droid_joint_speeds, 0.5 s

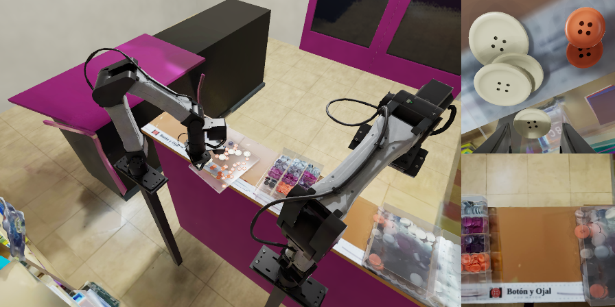R joints -14 77 98 -83 -7 -12, 277 -357 323, 49 0 -87, 0 -100 0, 98. L joints -45 88 43 -48 0 -18, 153 158 23, -3 4 -100, -45 -89 -2, 30. Camera -280 -312 827, 52 38 -76, 60 -80 0

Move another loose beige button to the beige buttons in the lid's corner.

[0.00, 0.00, 0.00, 0.00, 0.00, 0.00, 0.00, 0.05, -0.10, 0.16, -0.10, 0.00, 0.12, 0.54]
